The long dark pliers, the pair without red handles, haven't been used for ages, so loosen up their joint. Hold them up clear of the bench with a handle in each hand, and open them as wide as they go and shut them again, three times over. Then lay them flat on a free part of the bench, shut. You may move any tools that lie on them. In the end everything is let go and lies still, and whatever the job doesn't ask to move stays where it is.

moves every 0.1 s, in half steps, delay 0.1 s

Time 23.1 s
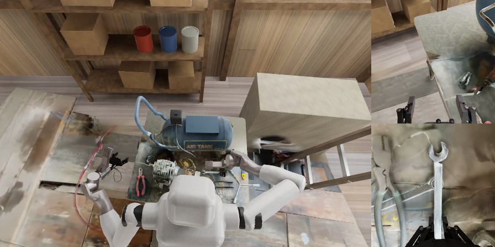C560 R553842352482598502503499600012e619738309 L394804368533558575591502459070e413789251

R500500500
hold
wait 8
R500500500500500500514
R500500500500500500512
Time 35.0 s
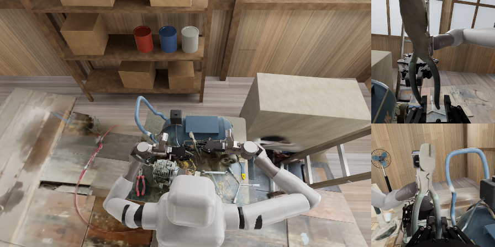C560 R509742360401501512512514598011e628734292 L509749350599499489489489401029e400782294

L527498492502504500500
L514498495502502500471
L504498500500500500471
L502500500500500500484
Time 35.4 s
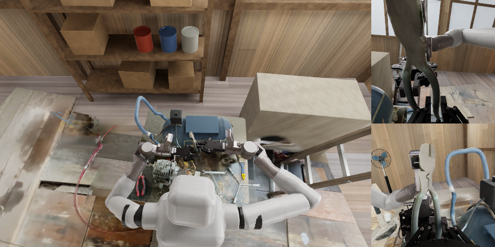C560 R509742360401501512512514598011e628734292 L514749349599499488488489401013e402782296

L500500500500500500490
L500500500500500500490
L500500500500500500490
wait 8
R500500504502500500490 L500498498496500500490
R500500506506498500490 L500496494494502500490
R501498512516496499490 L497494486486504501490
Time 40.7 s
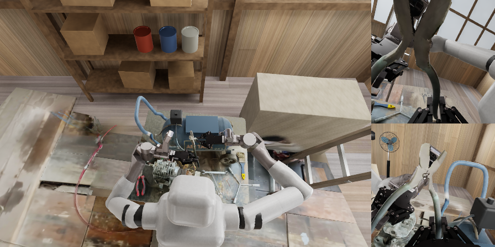C560 R509740366400502503502482598011e624738300 L512744340598497480481460410011e402783295

R503508488476508502490 L506512520520494498490
R502510480468510502490 L508518525528492498490
R502510476468510502490 L508520529530492498490
R500508474468510502490 L508518529530492500490
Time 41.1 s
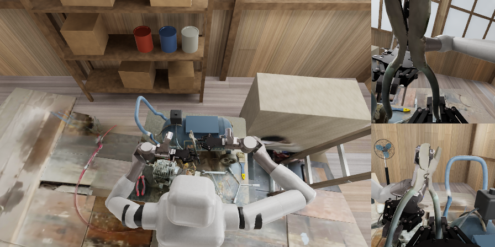C560 R509741363400501508508500600011e626737296 L513747345599498485485476404011e402783295

R500506478474508502490 L506512524522494500490
R499506484482506501490 L503510516514496499490
R499504492492502501490 L503508510506498500490
R500504496 L502504504
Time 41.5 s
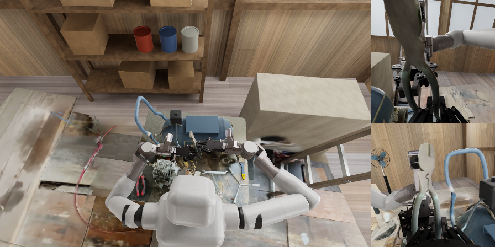C560 R509742360401501513513515598011e627735291 L514748349599499488488490401011e402782296

R500502502502498502490 L500502498496500502490
R500502506508496499490 L499500492490502503490
R499500516520494498490 L497494482480506504490
R500498522530492498490 L494490474472508504490
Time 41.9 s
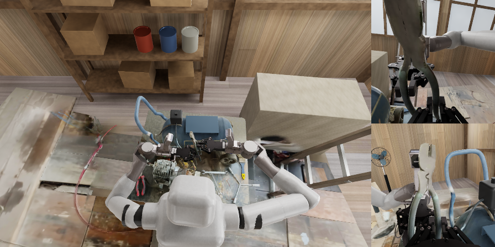C560 R509742361401501511511509599011e627736293 L514748347599499486486484402011e402782296

R498496524530490498490 L492486475472506504490
R498494524530490498490 L492486475472506502490
R498494520524492498490 L493488483478504502490
R497494514516496499490e489516517 L495492490486502501490
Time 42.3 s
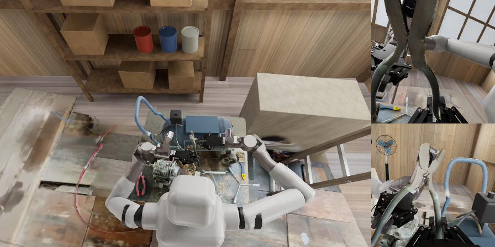C560 R509741365400501504504487599011e625738299 L512745341598497481481463409011e402783295

R499496508508498499490e494514506 L498496498
R502502506
R502506502492504501490 L502502502504500500490
R502506498486506501490 L503506508510498499490
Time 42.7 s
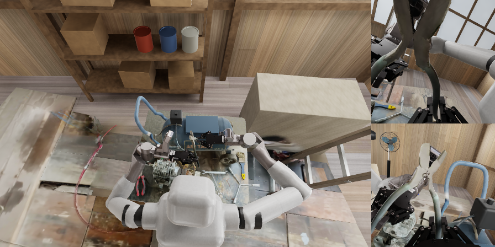C560 R509740366400502502502482598011e624739300 L512744340598497481481460410011e403783295

R503508486478508502490 L506514520522494498490
R502510478470510502490 L508518525528492500490
R500510476466510503490 L508518529528492500490
R500508474466510503490 L508518531530492498490
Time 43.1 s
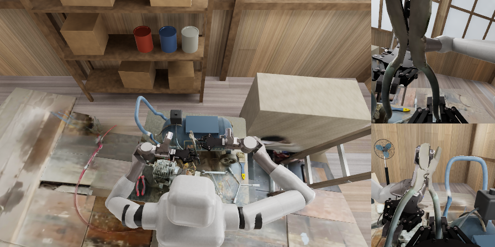C560 R509741363400501508508499600011e626738296 L513746345599498485485476404011e402783295

R500508478476508502490 L506514524522494498490
R501506484484504501490 L505510514514496499490
R499502492490502501490 L503506510508498501490
R500502496 L500504504
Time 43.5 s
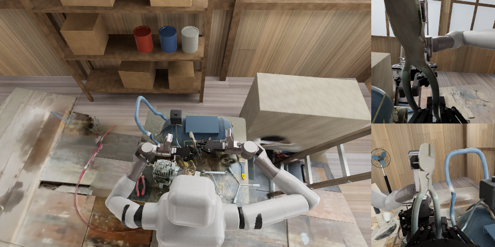C560 R509742360401501512512515598011e627736291 L514748349599498488488490401011e402783296

R498502496 L500502504
R498502496 L500502504
R498502496 L500504504
R498502496 L500504504
R498502496 L500504504
R498502496 L500502504
R498502496 L500502504
L500502504
R500502498502498500490 L500502502498500500518
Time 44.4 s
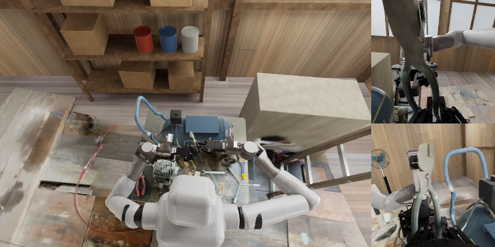C560 R509742360401501513513516598011e628736291 L514748349599499488488491401011e402782296

R500502500 L500502500496500500518
L500502502498500500514
hold
L488502503
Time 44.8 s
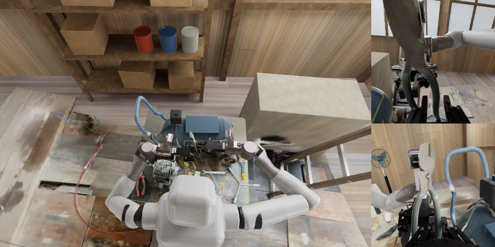C560 R509742359401502512512515598011e627736291 L514748348599499488488490401027e402782296

L478504506
R508504499502500498490 L453504512
R516510497502498496490 L433504513
R536524495503498490490 L409506519
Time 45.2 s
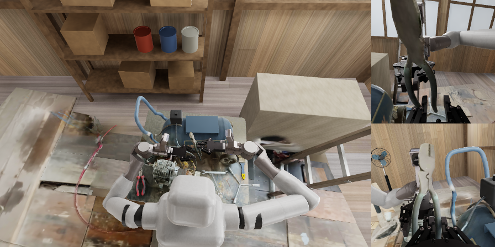C560 R510743359401502511511514598011e628736290 L507748348599498487486490401028e399780294

R552534494503498486490 L393508522
R571546490502498480490 L402508526
R583558488502496474490 L417508522e452454478
R593566487504496470490 L445506514e459456485
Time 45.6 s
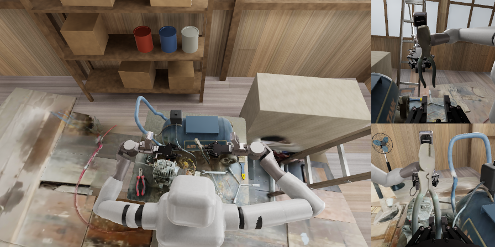C560 R521751356401514507509511599011e629733284 L488748351599498487487490401028e390774288

R599568486504496468490 L463510513
R601572482504494468490 L482506505
R599574482503494466490 L494504504
R595578481503496464490 L498502504e482474499
